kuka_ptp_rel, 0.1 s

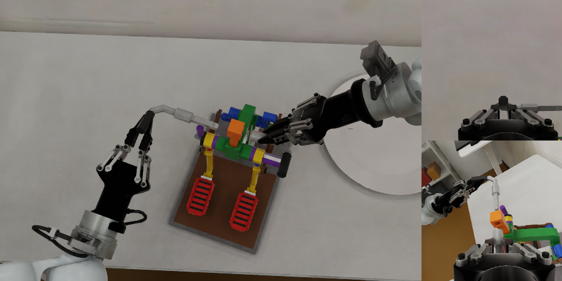R joints 56 44 -109 88 93 -19 -53, 484 -63 315, -8 76 -64, 90 -23 -38, 19. L joints 22 -28 60 -116 -29 -29 -59, 493 140 320, 94 -27 21, -26 -96 -6, 15. Camera 113 -1 1092, 42 3 -91, 8 -100 0

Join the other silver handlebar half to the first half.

R: GRIP(0.0)
L: PTP_REL {A1 -0.03, A2 -0.52, A3 -0.18, A4 -0.08, A5 -0.79, A6 0.01, A7 -0.18}
L: GRIP(0.0)
